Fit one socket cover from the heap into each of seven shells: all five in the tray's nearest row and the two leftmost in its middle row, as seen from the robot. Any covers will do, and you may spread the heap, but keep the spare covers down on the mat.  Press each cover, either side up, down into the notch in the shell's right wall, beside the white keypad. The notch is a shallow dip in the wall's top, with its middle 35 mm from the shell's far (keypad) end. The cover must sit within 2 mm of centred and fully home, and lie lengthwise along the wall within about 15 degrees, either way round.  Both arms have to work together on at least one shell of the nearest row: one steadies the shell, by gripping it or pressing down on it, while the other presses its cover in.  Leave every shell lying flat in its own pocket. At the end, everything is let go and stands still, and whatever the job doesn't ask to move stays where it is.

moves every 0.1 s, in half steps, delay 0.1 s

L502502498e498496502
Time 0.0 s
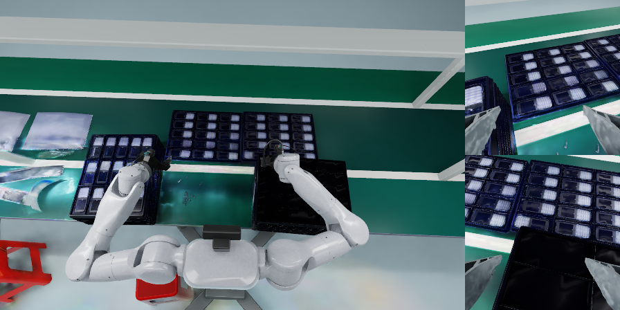C563 R548767384495583556599499511082e606739297 L422769388523561576596501471083e378746269

L510504495496504500500e496486506
L523508490490510501500e489470513
L529516484486514503500e486452519
L534520479482516504500e484438523
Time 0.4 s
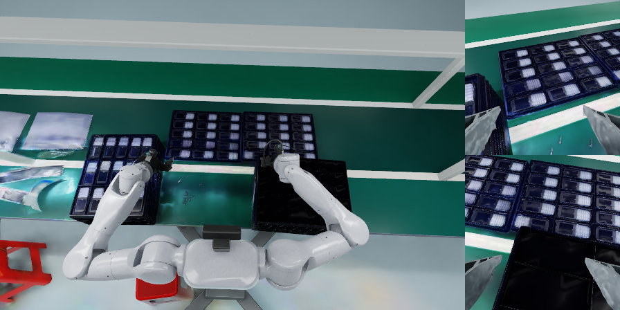C563 R548767384495583556599499511082e606739297 L426770386527564572594499466083e376742270

L535528469475516506500e486424529
L531530462471516508500e489412531
L526532456469516509500e495400534
L516530449467512511500e503390534
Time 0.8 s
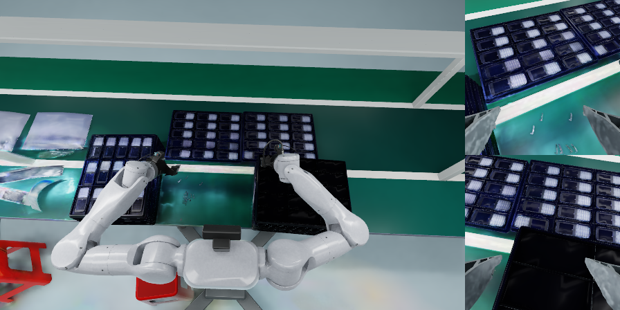C563 R548767384495583556599499511082e606739297 L434776378532578553589493455083e374723277

L511534443463510511500e513384537
L495526443463504513500e525380536
L485518445463498515500e537380535
L476514446464494517500e549380534
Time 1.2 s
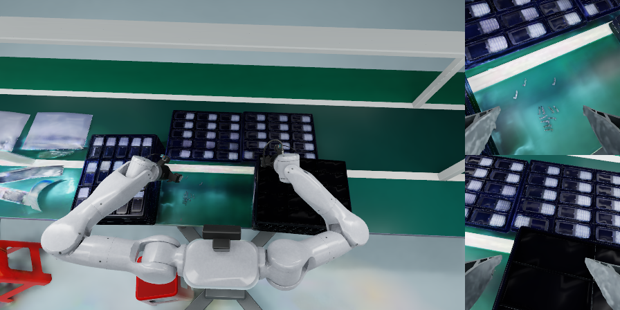C563 R548767384495583556599499511082e606739297 L435782365529592528588486455083e379700284

L470506451466490517500e560386531
L465496457470486518500e570392526
L461490465474482518500e578400523
L462482473479478516500e585410519
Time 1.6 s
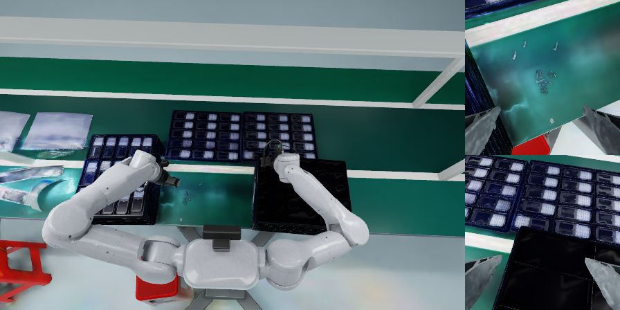C563 R548767384495583556599499511082e606739297 L431782356519598510593485466083e390681289

L463478481485476517500e587422515
L465474489489478517500e587434511
L468472495493480515500e584444509
L472472500497480516500e578456507
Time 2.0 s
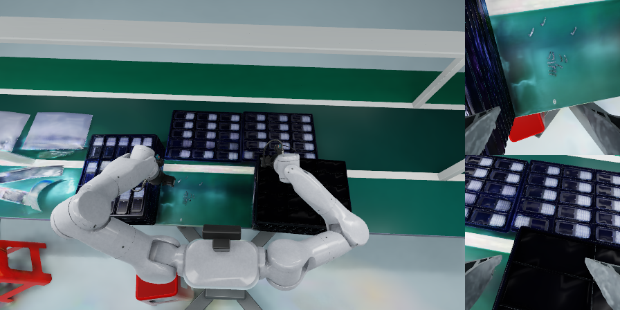C563 R548767384495583556599499511082e606739297 L425778353509600501598491483083e407666292

L476474502499482514500e568466504
L482478504499486510500e556476503
L488482505499488506500e540484501
L490490503502494504500e524490500
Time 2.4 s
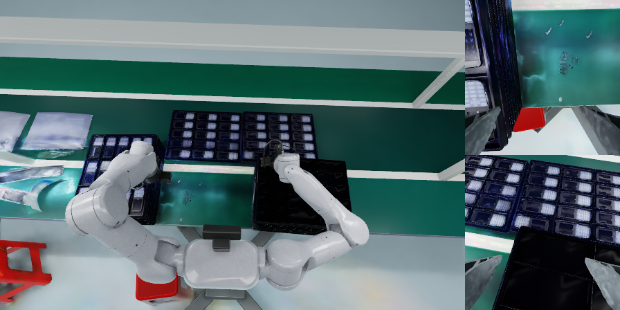C563 R548767384495583556599499511082e606739297 L422773353502600500600498495083e419659293

L494496501e510496499
hold
hold
hold
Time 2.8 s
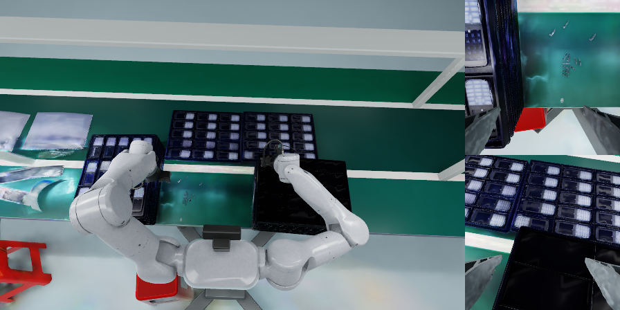C563 R548767384495583556599499511082e606739297 L421772353500600501600500497083e421658294

hold
R481500490502488502460 L503514510500508500460
R463500481506474502460 L506530521500518500460
R452502470506470502460 L517558540498522498460
R445504463504472502460e512482481 L524578554498522498460e507542589
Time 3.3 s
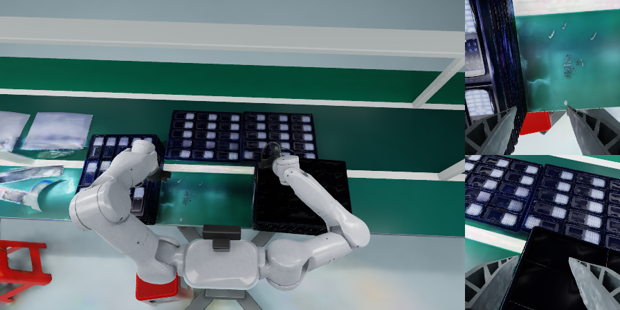C563 R542767382487581557597500523043e606739295 L421776357499600501599501489044e420661298

R439502463506472502464e511478485 L525594560498522500472e517554602
R445498465508472503480 L523600562498522502489
R443500465506470502500 L525606562498522500500
R441504463504470502500 L525608560498522498500
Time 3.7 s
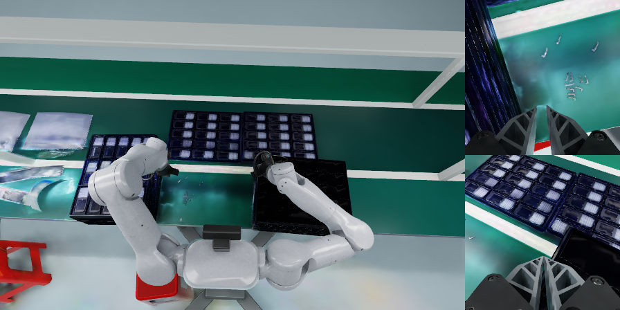C563 R530767375472578556590500544000e608737293 L425794370499600501596501473009e421672317

R437502463506470504500e502494500 L522612550498520498500
R435502462506470504500e502488502 L519614542498520500500
R454500472506472502500 L512604521498522500500
R465498481506472502500 L507592507498522500500
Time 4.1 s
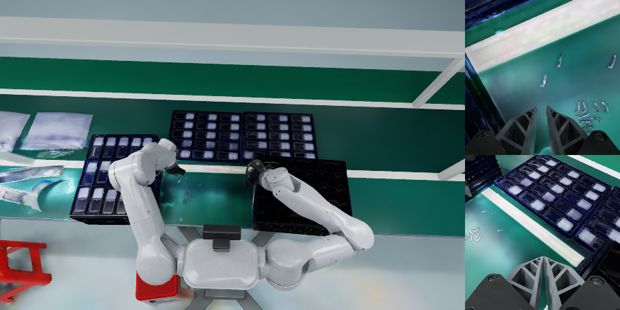C563 R516767367456574551576500565000e608737292 L429818381500600501590501456009e424691332

R485502489502484502500 L504564500498520500500
R498502496e506476495 L504542498498520500500
Re506476497 L504520500500512500500
R506498504 L502508500
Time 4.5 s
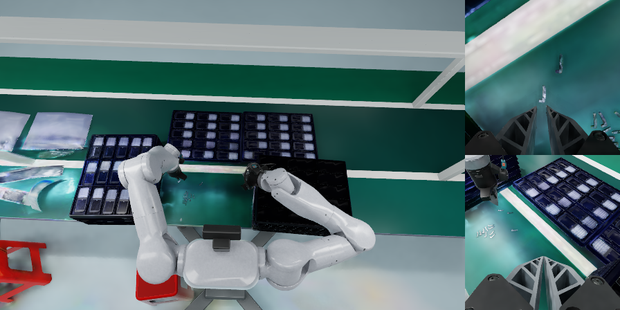C563 R513767365452573548571501570000e609736292 L429827381500600500584500446009e426699336

R502498502
hold
hold
hold
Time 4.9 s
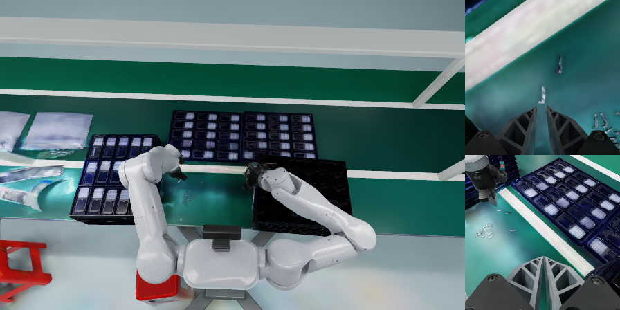C563 R514767366452573548571500570000e609735292 L429828381500600500583501445009e426699336

hold
hold
L506512502
L508522505
L508524503
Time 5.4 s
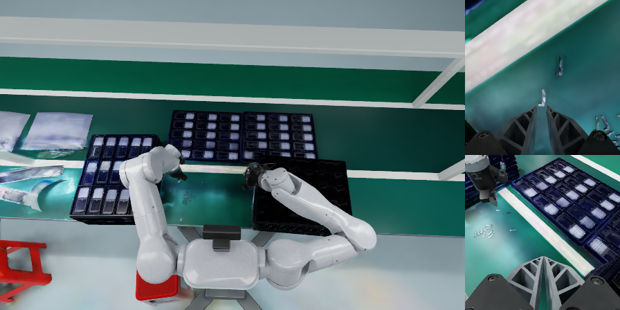C563 R514767366452573549572500570000e609735292 L430829381500600500583501445009e426701337

L504518502
L504512502
L502510502
L502512500
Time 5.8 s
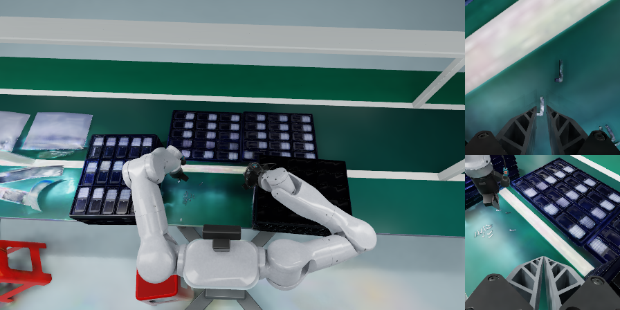C563 R514767366452573549572500570000e609735292 L430833382500600500583500445009e427704338

L500512500
L500510500
L502508500
L502506500
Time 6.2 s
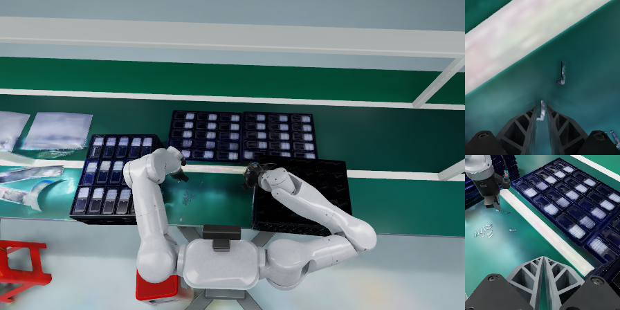C563 R514767366452573549572500570000e609735292 L430835382500600500583500445009e427705338

L502504500
L500504498
L500504498
L500504498
L500504498
L500504496
L500504496
L500504496
L500504496
L500504496
L500504496
L500504496
L500504496
L500504496
L500502496498502500492
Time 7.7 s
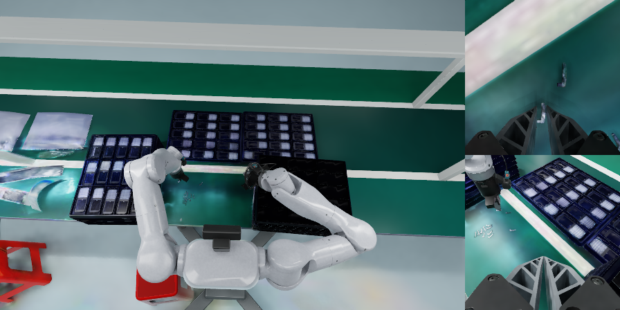C563 R514767366452573549572500570000e609735292 L430835382500600501583501445009e427706339

L500502496498502500492
L502502496
L500502496
L500502496
L500502496
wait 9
R481502490502494500500 L500480496
R461504481502488500500 L500458496
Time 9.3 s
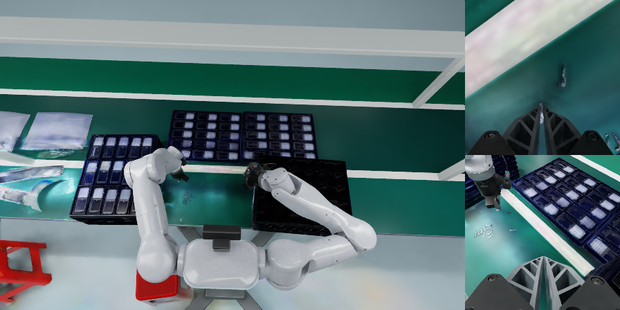C563 R513767365452573549571499571000e608736293 L431834381500600499583500444003e427703337

R423508459500482502500 L494414496502488500499
R398510447500482502500e468512566 L489384489502476500499
R377510435500480502500e453510584 L484368481502472500499
R375506437502480500500 L482364472502474500499
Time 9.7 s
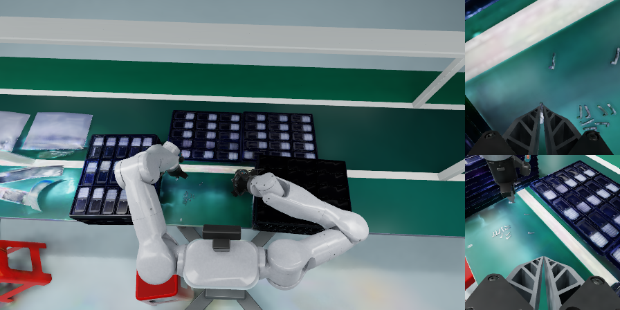C563 R498769358447573544564501577000e603738301 L430818378500600499589499453003e425691332

R367506437502480502500 L479364466502474500499
R365508434502480504500 L477364464504472500499
R363510436500478504500e396502594 L460376454504472500499
R362512442500478502500e386490589 L444388445502474500499e500424404
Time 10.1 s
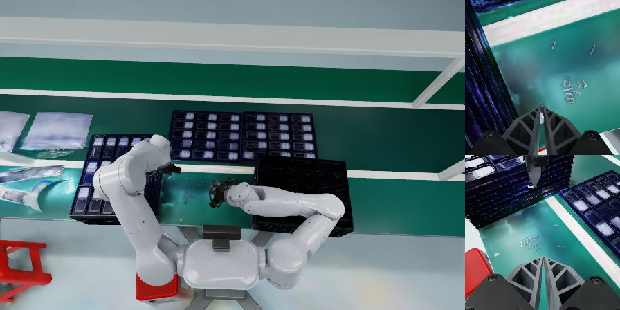C563 R470772344440572536554502584000e584743321 L425789369500600499597500474003e421671315

R367514457502480500500 L417440435502472500499e491450421
R363516456502480500500 L393484431502472502499
R363518460502482500500 L399516431500472502499
R361518462500480502500 L416526445500470500499
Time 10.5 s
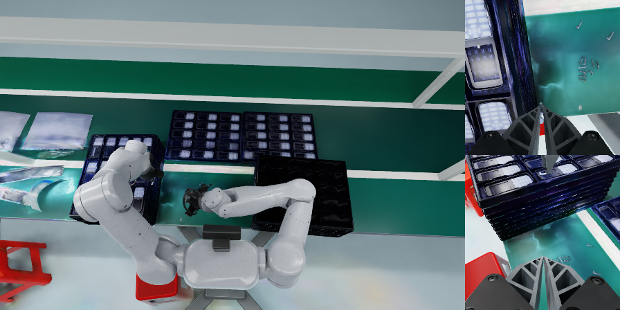C563 R447775338437571531544500590000e564744333 L409782357500600500600500491003e418664303

R360522466500480502500e376490522 L443522459500470498499
R362526470500482502500e376482514 L462516475500472500499
R365528477502484500500 L483508489500486500499e511498507
R367532479500484500500 L492502495e513496507
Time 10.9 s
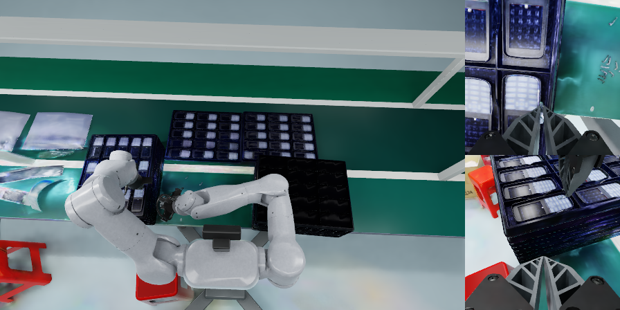C563 R420780333433570523533500594000e540743336 L399786350500600500600500510003e414664300

R383540480500482500500 L496500498
R403546486502484500500
R434538492500484500500
R458526494500484500500
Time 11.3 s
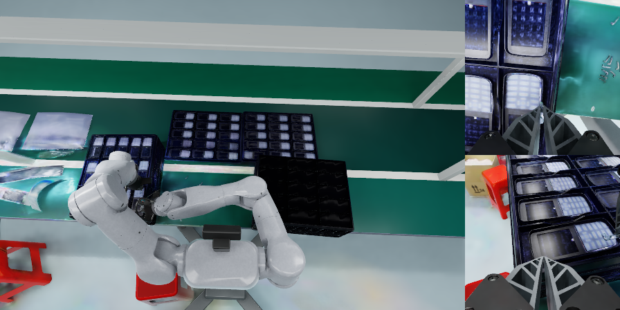C563 R398788331430570515521500598000e522742334 L398787350500600500599500510003e415664301

R482510502502492500500
R494502501
hold
hold
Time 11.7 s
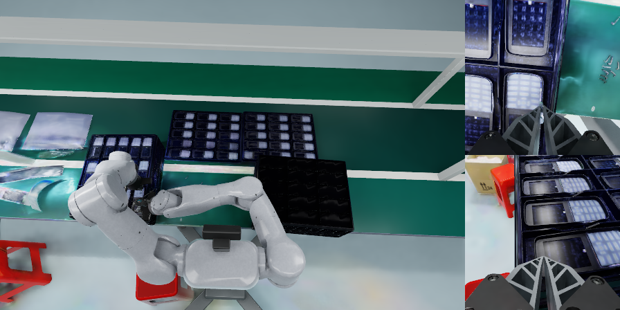C563 R395791331429570511516500599000e518741333 L398787350500600500599500510003e415664301

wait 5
R492504501
R486508505
R490514501
R496518500
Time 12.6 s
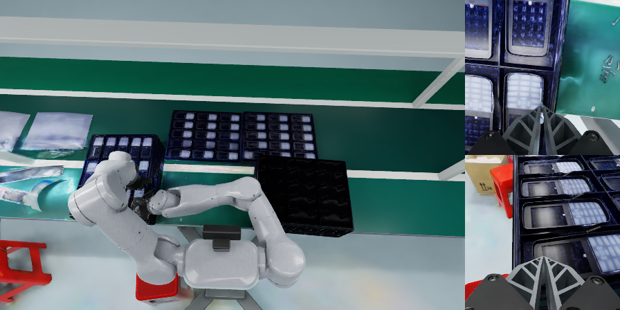C563 R393791331429570511516500599000e517741332 L398787350500600500599500510003e415664301

R500518498
R500514498
R500510498
R500508498
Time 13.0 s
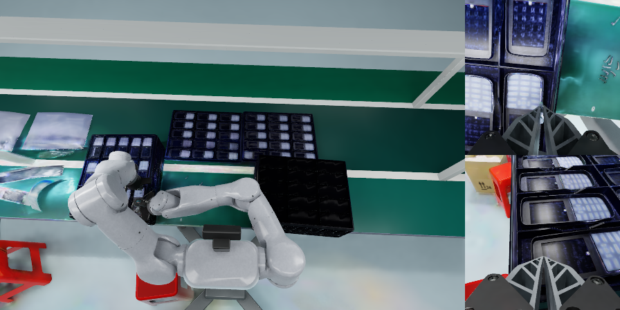C563 R393794331429570511516500599000e516742332 L398787350500600500599500510003e415664301

R500506498
R500506498
R500506498
R500508498
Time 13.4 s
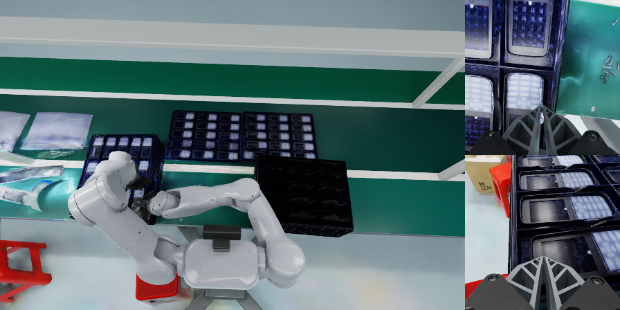C563 R392795331429569512516500599000e516742332 L398787350500600500599500510003e415664301

R500508498e500514496
R502506498e502514496
R504506496
R504506498
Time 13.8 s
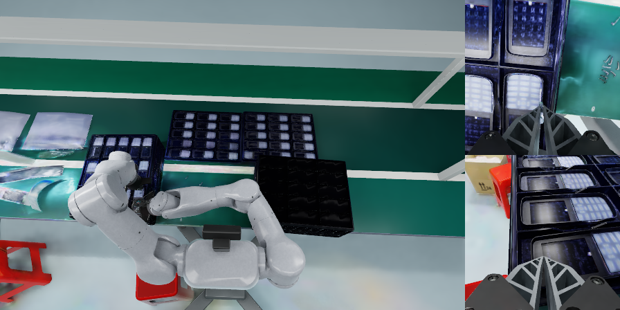C563 R392795331429569512516499599000e516744331 L398787350500600500599500510003e415664301

R504506498
R504506498
R504506498
R504506500
R504506500
R504506498
R502506498
R502506500
R504506500
R504506500 L500514500
R502506500 L502526500
R502506500 L504524496
R504506500 L504518496
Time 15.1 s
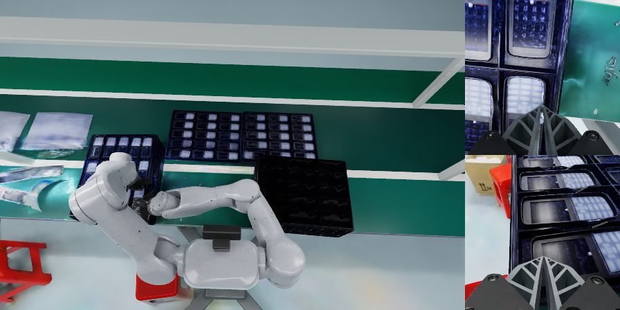C563 R392795331429569511516500599000e516744331 L398789350500600500599500511003e415665303

R504506498 L504520498
R504506500 L504520498
R502506500 L504518498
R502506500 L502512498
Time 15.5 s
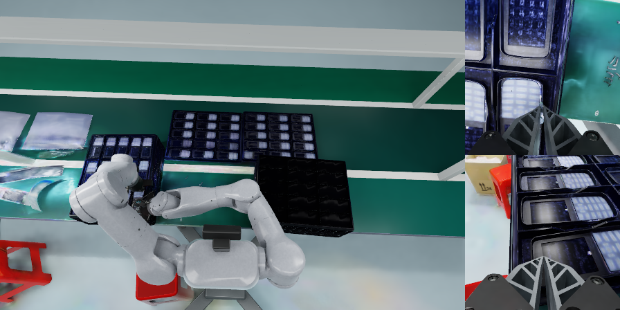C563 R392795331429569511516500599000e516744331 L398793350500600500599500510003e414667304

R504506500 L502512498
R504506500 L502514498
R504506500 L502512498
R504506500 L502510498
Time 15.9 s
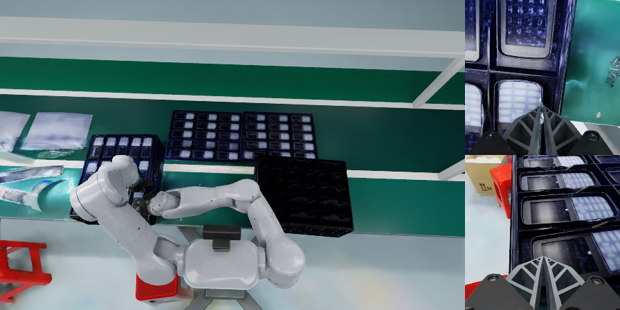C563 R392795331429569511516500599000e516744331 L398794350500600500599500510003e413668305

R504506500 L502510496
R504506500 L502510498
R504506500 L502508498
R504506500 L502506498
